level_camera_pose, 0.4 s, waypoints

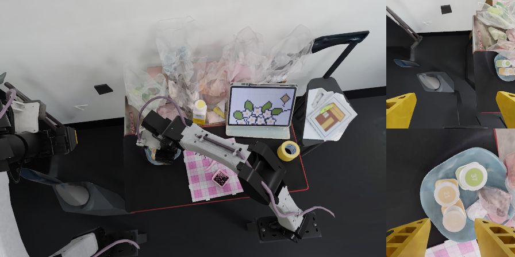R -115 811 257, -29 96 6, 17 -1 99, 51. L -383 568 212, -7 88 47, 99 1 12, 94. Camera 882, -1 92 39, 100 1 0
R471703314471596506517499599051 L404642303493588547599501512094

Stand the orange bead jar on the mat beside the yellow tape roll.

R472707315473596505517500599050
